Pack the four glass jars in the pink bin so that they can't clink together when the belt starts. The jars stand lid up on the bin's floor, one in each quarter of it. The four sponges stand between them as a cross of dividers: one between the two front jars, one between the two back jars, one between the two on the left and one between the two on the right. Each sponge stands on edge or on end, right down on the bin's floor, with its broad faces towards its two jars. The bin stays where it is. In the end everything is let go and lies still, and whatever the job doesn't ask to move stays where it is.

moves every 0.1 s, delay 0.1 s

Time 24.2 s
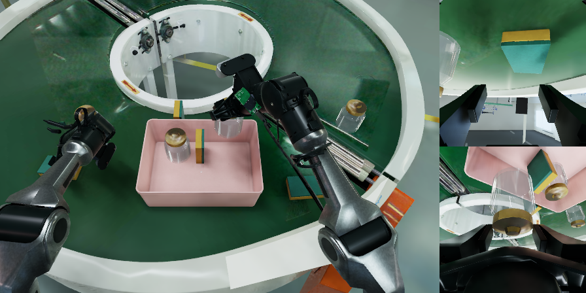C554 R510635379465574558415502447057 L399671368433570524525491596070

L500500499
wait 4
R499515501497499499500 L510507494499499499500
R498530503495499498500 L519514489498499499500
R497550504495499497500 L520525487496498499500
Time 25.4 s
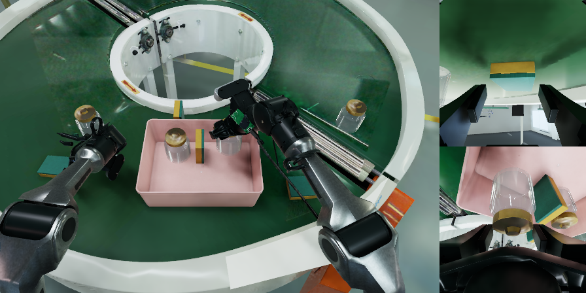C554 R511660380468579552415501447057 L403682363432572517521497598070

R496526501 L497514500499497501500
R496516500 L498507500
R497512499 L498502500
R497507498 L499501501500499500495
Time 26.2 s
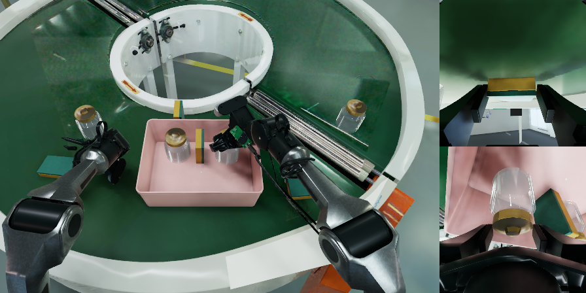C554 R510668380467577554416501446057 L403686363431571515520499598060

R498504497 L500501500500499500492
R498504497499500499514 L500494501501500499492
R499504497499500499513 L501488502503501499492
R499504497498500500509 L506478504507500497492
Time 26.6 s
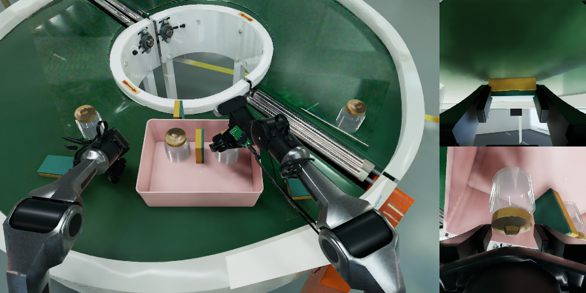C554 R510668380466577554416501446064 L403686364431571515520498598053

R501504498 L511468506512499495495
R504496498 L519457509520496491495
R504489496 L527451511526493487506
R506473493 L536448513531491483500
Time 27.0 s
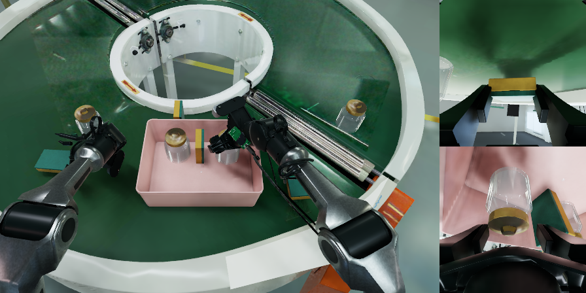C554 R509668380466578553416501445069 L405677365434572521515486598053

R507457492 L542447514533491481500
R514454493498504502500 L544448513534490479500
R522458494496508504500 L545448513534490477500
R538480494488517508500 L546450511533490474500
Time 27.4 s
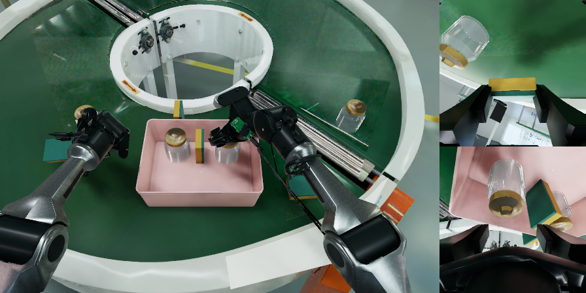C554 R511654377465578552415498447069 L416660367443574536494452587053

R549499494482524512500 L548452511533490473500
R557513493476530516500 L550455509532489471500
R560523490473534518500 L553457509531489469500
R560528486471536520500 L554460508529489466500
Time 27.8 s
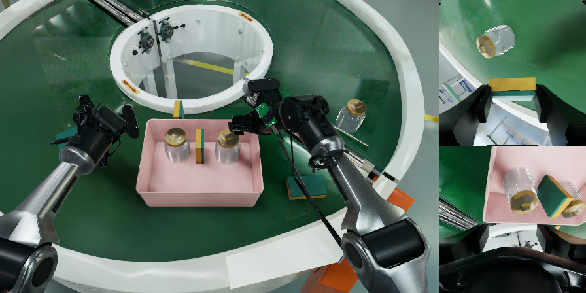C554 R525653375468582548406480472069 L426648367453574548469435569053

R559530484471537520500 L555462508528489465500
R556529483472538521500 L557465506526489463500
R554529481472538521500 L558467506524489462500
R552530479472538521500 L560470505522488461500
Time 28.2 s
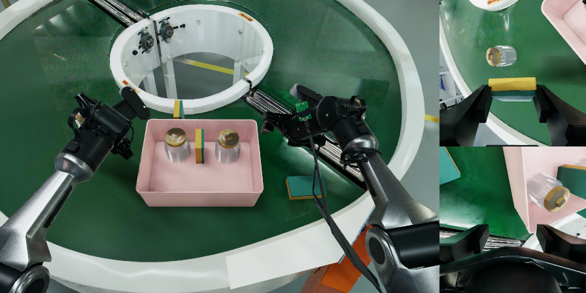C554 R545660370469587538414457527069 L440639365468573560433437541053

R550530477472538522500 L561472505520488460500
R548529476472538522500 L562474504518488459500
R546529474472538523500 L562476503516488458500
R543527472472538524500 L562478503513488458500
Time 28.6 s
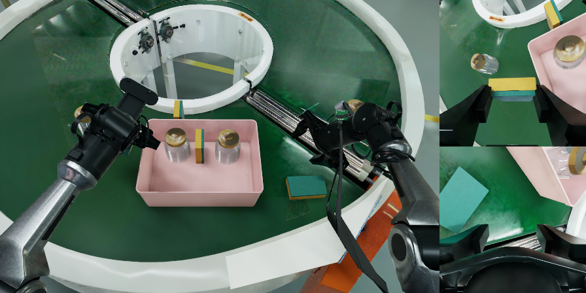C554 R560665366466588533442453566069 L452636364479574564411458520053

R540527471471538525500 L561480502512489459500
R532523472474533523500 L554482503510491464500
R525521473476528521500 L549484504509493469500
R514518476481520518500 L540485504507496476500
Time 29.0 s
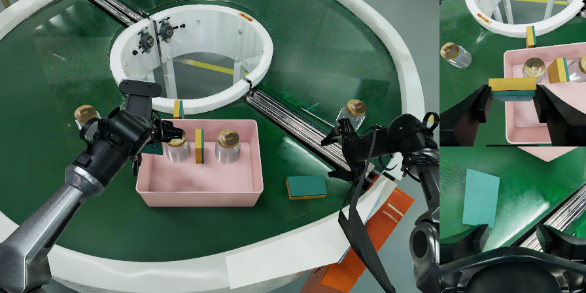C554 R575669362461587530486462592069 L465634362492575566400490499053

R506516479484514515500 L535485505507499481500
R498513483488506511500 L529484507508502486500
R493511485490501509500 L524484508508503489500
R490510486491499508500 L522484509508504491500
